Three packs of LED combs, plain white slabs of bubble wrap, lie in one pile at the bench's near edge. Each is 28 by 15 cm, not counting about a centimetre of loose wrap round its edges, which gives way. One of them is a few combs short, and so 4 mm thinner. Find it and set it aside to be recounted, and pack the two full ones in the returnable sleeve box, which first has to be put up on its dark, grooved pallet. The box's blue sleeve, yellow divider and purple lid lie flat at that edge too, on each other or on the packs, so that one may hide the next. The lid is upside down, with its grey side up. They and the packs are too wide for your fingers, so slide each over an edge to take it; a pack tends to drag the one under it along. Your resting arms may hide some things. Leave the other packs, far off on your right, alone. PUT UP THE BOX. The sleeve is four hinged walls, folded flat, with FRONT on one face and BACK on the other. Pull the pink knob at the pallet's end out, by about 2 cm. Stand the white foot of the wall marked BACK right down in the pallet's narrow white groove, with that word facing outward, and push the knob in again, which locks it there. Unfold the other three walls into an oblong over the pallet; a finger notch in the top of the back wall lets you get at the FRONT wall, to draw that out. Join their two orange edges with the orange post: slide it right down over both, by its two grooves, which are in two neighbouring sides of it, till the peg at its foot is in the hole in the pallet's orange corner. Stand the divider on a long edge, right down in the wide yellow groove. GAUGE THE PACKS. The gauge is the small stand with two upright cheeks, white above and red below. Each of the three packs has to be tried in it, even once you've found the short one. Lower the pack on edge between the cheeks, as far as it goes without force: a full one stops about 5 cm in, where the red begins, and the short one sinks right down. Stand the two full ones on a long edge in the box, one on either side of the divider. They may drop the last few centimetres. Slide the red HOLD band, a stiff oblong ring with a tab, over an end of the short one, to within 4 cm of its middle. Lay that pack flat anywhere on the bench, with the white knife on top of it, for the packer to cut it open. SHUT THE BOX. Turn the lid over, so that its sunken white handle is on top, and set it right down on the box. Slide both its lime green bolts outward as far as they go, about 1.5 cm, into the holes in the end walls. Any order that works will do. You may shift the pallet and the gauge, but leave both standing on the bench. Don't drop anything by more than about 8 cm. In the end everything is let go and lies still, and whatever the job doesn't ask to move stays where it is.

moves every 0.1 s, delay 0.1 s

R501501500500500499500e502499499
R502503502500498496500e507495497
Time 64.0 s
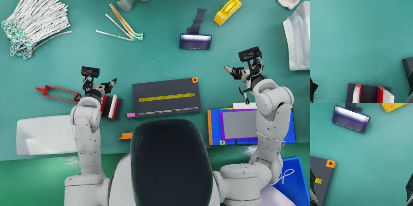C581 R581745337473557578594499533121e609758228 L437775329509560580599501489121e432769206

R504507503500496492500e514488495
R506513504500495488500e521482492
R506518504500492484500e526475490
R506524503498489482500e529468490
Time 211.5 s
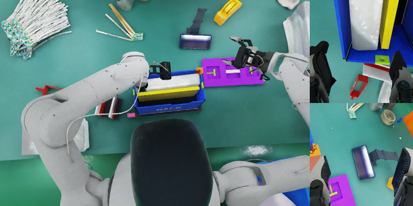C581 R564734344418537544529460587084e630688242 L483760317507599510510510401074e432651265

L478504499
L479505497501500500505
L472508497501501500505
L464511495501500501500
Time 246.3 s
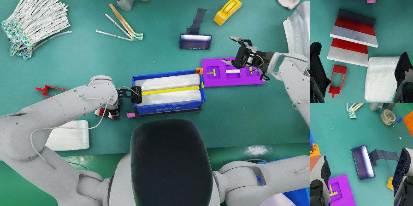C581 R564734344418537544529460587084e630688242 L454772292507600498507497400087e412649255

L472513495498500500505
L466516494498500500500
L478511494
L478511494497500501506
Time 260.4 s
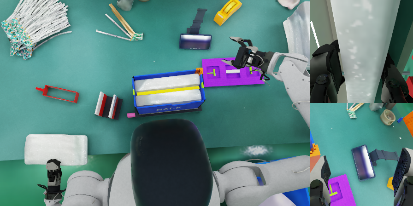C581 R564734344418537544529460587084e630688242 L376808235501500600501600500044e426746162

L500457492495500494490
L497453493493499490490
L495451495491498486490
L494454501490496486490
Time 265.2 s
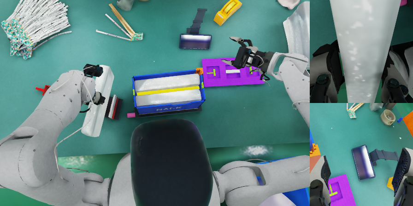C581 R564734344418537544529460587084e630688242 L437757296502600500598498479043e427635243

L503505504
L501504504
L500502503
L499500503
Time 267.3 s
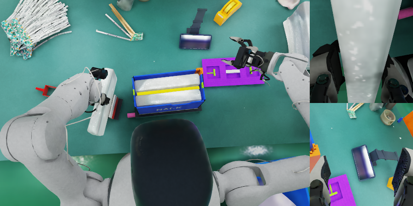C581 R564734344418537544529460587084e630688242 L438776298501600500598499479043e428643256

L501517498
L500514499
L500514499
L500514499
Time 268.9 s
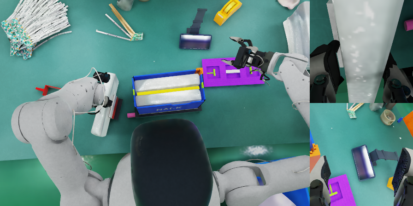C581 R564734344418537544529460587084e630688242 L438788298501600500598499479056e428652265

L501501498
L501501498
L501500498
hold
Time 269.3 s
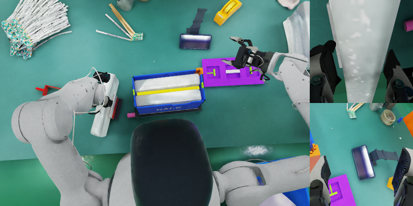C581 R564734344418537544529460587084e630688242 L438788298501600500598499479058e428652265

hold
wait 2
R504512502497499496492 L500485500500500500508
R509525503495499492492 L500470500500500500508
R511531504493499489494 L500462503501500500505
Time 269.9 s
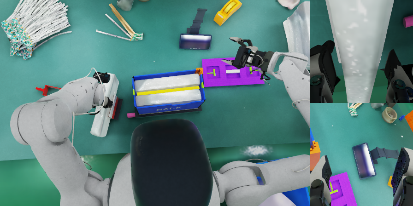C581 R566738345420543543526461588078e629687244 L438783297500600499598499479065e428649262

R507522502495499493500 L500475503
R508524502495499492492 L503476506503496498474
R512531502493499489492 L506470506503492496474
R513531502493499489495e486485521 L506470508504492496484
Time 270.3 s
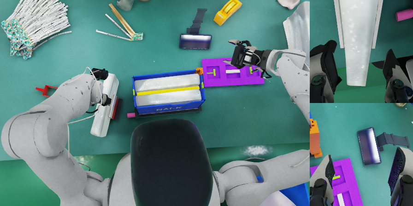C581 R569747346425554539521465591072e626684249 L439773298502600500599498483049e428643255

R513531501493499489491e484485522 L507471509505491495465
R515534501492498487491 L510470509505488494467
R512530501493498488495 L509473509505490495479
R513531500494499488491 L509473509505490495490
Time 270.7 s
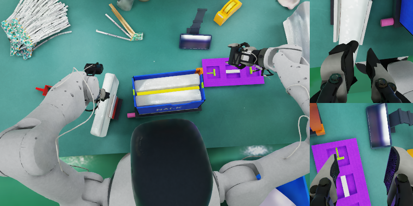C581 R575761347436570531514471595061e619680258 L443760302508599508600492499005e425637245

R515534499493499487492 L509470509505488494495
R513530499493498489495e483496521 L508473509505490495500
R513530499493498489491e480496523 L505485505503496497500
R516533498493498487491 L502496501e493500496
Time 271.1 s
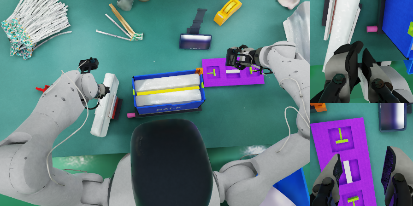C581 R580773347447582523508477597050e613680265 L445751305512598515598486511000e424634239

R514530498494498488494 Le494501499
R514529497494498488500
R516532497493498487500
R514529497494498489500e479506520
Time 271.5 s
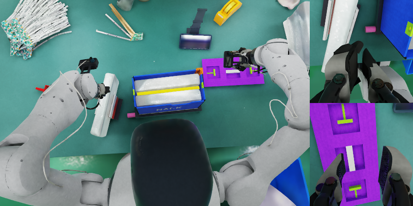C581 R587785347463591516502484599045e606681272 L445751305513598515598485511000e423634238

R514527497494498489500e478507520
R515526497494497488500
R513524496494498489500
R509516497496499493500
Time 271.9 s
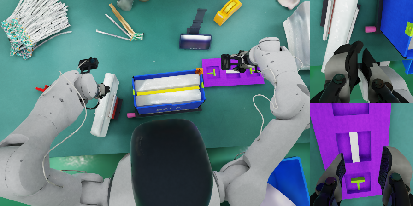C581 R592795346477597508497491600045e599685279 L445751305513598515598485511000e422634238

R507513498497499495500
R508512498496499495500e485507511
R507512497496498495500e483506511
R506509499497498495500
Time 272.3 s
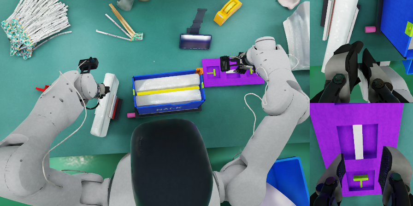C581 R595799345482598504496495600045e596687282 L445751305513598516598485511000e422634238

R505507499498499496500
R504506499498500497500
R503506498498500497500
R503506499498499497500e489503506
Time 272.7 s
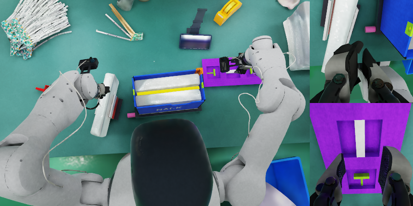C581 R597802345488599501495499600045e592690284 L445751305513598516598485511000e422634238

R503505499498499497500e488503506
R504504500499499497500
R502502500
hold
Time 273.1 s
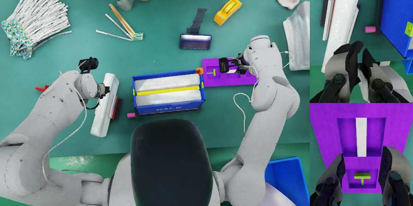C581 R598804345490600499494500600045e589692285 L445751305513598516598485511000e422634238

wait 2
R500511500500500500494
R499520500500500500494
R498523498
R498513499
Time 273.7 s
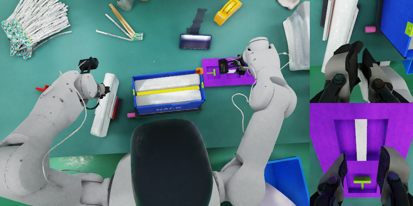C581 R598810345491600499494500600039e589695286 L445751305513598516598485511000e422634238

R498510499
R497510501
R497511500e492509504
R498509500e492507504
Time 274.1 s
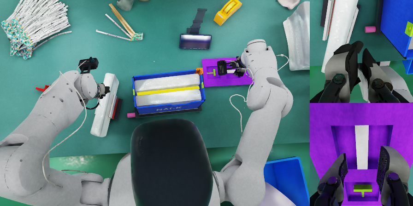C581 R597813345490599499494500600039e588699287 L445751305513598516598485511000e422634238

R501506499
R500505499
R499505500
R499506500
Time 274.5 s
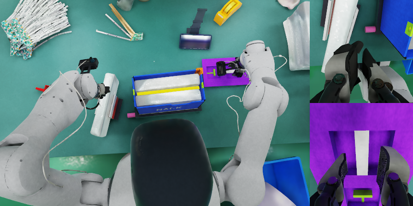C581 R598816344491600499494500600039e586701287 L445751305513598516598485511000e422634238

R499505500
R498504500500500501461
R498503501500500501461
R498502501500500500475
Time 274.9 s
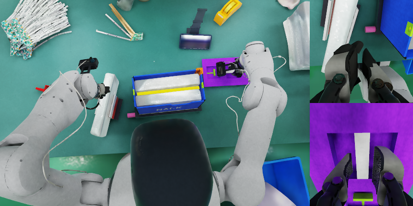C581 R598817344491600499494500600021e586702288 L445751305513598516598485511000e422634238

R498501500500500500485e495500502
R498501499500500500485
R499501499500500500485
R498501499
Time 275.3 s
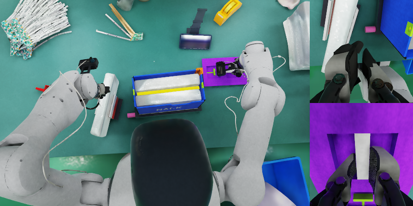C581 R598817345491600499494500600016e585702288 L445751305513598516598485511000e422634238

R499501499
R499501499
R499501499
R499501499
R499501499
R499501499
R499501499
R499501499
R499501499
R499501499
R499501499
R499501499
R498479502501501501490
R497457505
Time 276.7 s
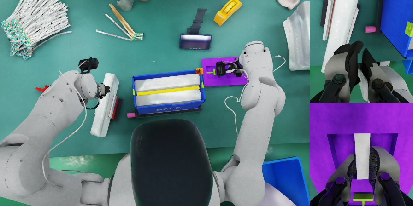C581 R597816344490600499494501600016e585699287 L445751305513598516598485511000e422634238

R496446522507505500490
R492450533511508500490
R483452532510507502490
R479452530510506502490
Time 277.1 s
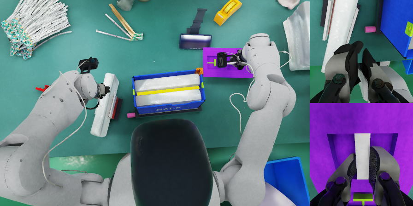C581 R593796354489599510503490599016e585686286 L445751305513598516598485511000e422634238

R473451525509505502490
R469452520508504502490
R464453515507502502490
R462455510506502502490
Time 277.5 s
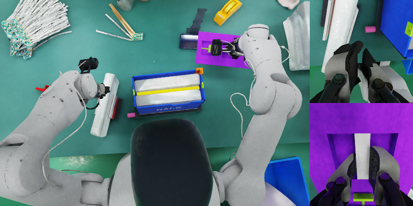C581 R581779361487597521510480598016e581673282 L445751305513598516598485511000e422634238

R458458504505501502490
R456460499504500501490
R461468495e476473487
R466475493
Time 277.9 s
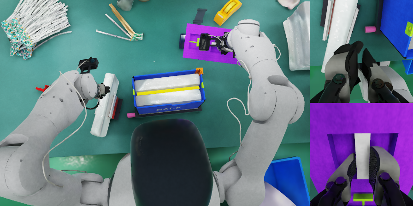C581 R563764360485595526511476596016e574662277 L445751305513598516598485511000e422634238

R471480491
R483487495
R482488493500499499490
R477488488
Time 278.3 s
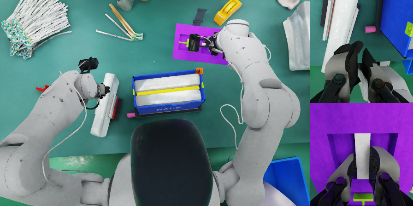C581 R555759357485596525510476597016e568656274 L445751305513598516598485511000e422634238

R468486485499498500490
R481490491
R483492489499499499490
R479493483498500499490
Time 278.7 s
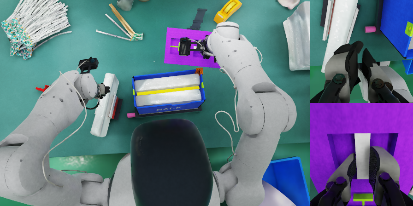C581 R545756351486596523508478597016e563652270 L445751305513598516598485511000e422634238

R470492479497499499490
R483494487e495493493
R484496486498499499490e497494493
R480496481497499499490
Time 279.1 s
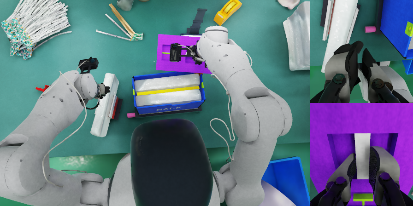C581 R536754343487597519506482598016e558649266 L445751305513598516598485511000e422634238

R473496476496498499490
R484497485
R486498484497498499490
R482499478496498498490
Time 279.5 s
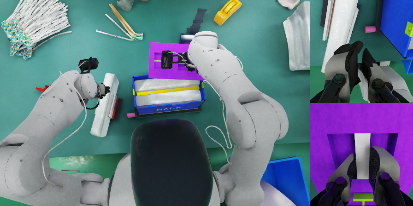C581 R528753335488598513503487599016e555647264 L445751305513598516598485511000e422634238

R476499474495497499490e496495493
R486499484497498499490e504498498
R486498483497498500490
R482498477495497500490
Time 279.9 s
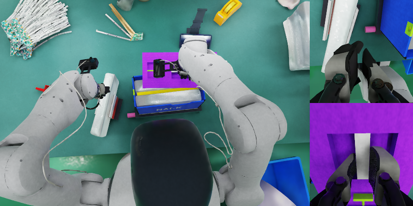C581 R521753326490599507498492600016e554645262 L445751305513598516598485511000e422634238

R478499472494496499490
R487499483497498499490e505499499
R491501485497498499490e510500503
R489502484496498501490
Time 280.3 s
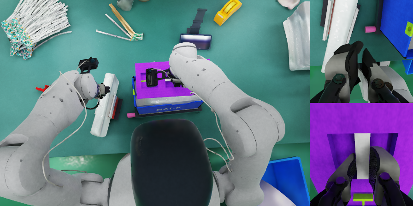C581 R515753317491600501493499600016e553645260 L445751305513598516598485511000e422634238

R488504483496497501490
R492503487497498500490
R497502493e507502503
R500505498e510504507
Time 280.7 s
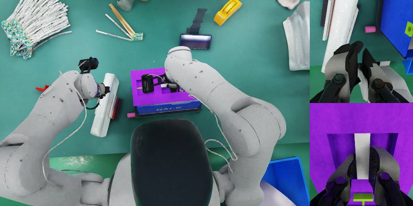C581 R511754311491600496489503599016e554645261 L445751305513598516598485511000e422634238

R500508500
R501509499
R501508499
R501507500
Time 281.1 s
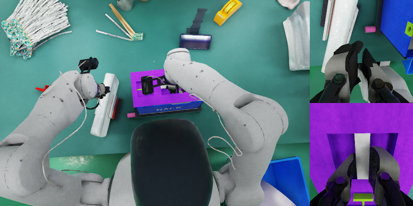C581 R511757311491600496488503599016e556647264 L445751305513598516598485511000e422634238

R501506500e507504506
R501506500e508505507
R501506500
R501504500
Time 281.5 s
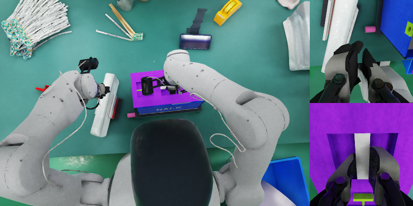C581 R511759311491600496488503599016e557648265 L445751305513598516598485511000e422634238

R501502500
hold
hold
hold
R502500501
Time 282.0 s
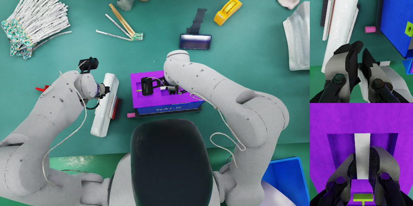C581 R511760310491600496489503599016e558648266 L445751305513598516598485511000e422634238

hold
hold
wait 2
R500505500
R499510500
